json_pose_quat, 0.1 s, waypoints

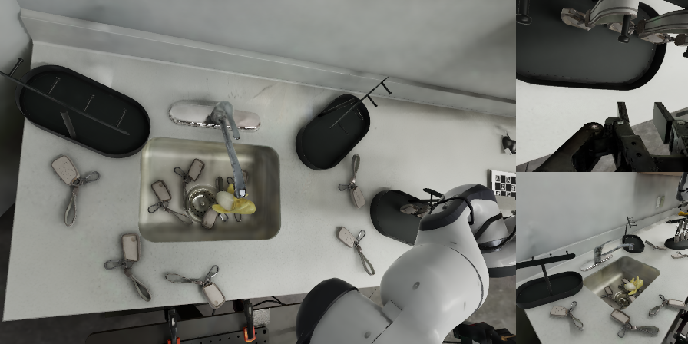R 374 -639 332, -6 -38 -92, -14 -91 39, 30. Camera 441 204 1018, 15 -36 -92, -4 -93 36
{"arm": {"position": [0.374, -0.639, 0.332], "rotation": [0.198, 0.977, -0.074, -0.014], "gripper": 0.030}}

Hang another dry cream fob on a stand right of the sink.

{"arm": {"position": [0.369, -0.529, 0.332], "rotation": [0.156, 0.987, -0.001, -0.048], "gripper": 0.031}}
